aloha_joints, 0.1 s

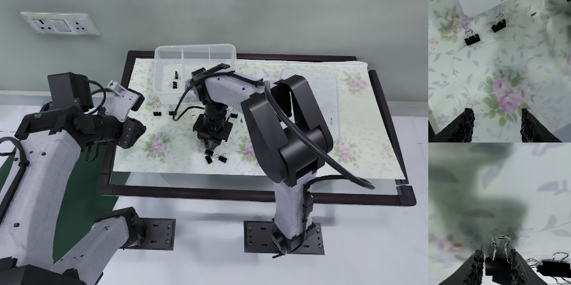R joints 31 119 81 -63 -13 47, 260 5 19, -27 9 -96, -30 -95 -1, 23. L joints 14 65 47 -47 22 34, 261 200 133, 45 -27 -85, -45 -89 5, 39. Camera 6 -13 662, 38 1 -93, 3 -100 0
[0.244, 1.132, 0.813, -0.828, 0.378, 0.598, 0.41, 0.550, 2.070, 1.405, -1.098, -0.224, 0.821, 0.25]

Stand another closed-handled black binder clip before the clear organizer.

[0.244, 1.132, 0.813, -0.828, 0.378, 0.598, 0.42, 0.550, 2.084, 1.405, -1.099, -0.226, 0.822, 0.24]
